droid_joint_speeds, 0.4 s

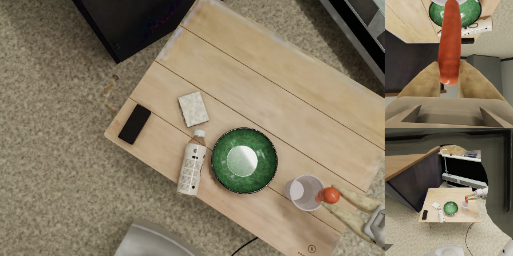R joints -47 57 67 53 7 86 -82, 512 -232 278, 11 84 -54, -99 12 -1, 36. Camera 405 73 1012, 12 7 -99, 49 -87 0

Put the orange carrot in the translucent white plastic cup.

[0.00, 0.05, -0.01, 0.01, -0.02, -0.01, -0.02, 1.00]
